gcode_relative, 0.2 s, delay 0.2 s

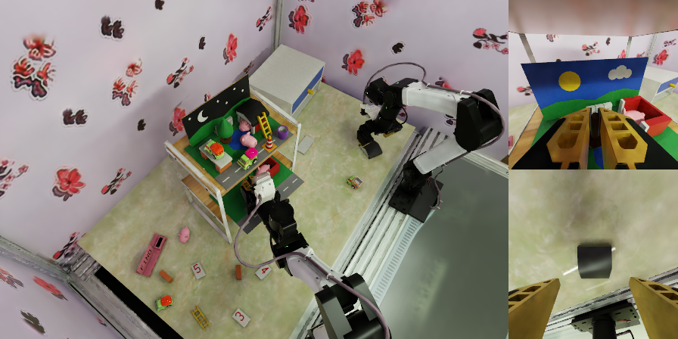R 185 -382 67, 0 0 -100, -49 -87 -1, 89. L 396 97 224, 91 -42 -5, -42 -91 -1, 11. Camera 119 448 1024, 31 -42 -86, -81 -59 0

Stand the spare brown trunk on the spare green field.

T1 G91 G1 X0.0 Y0.0 Z0.0 A0.0 B0.0 C0.0 S90.1
T2 G91 G1 X0.3 Y0.2 Z-1.8 A0.0 B0.0 C0.0 S0.5
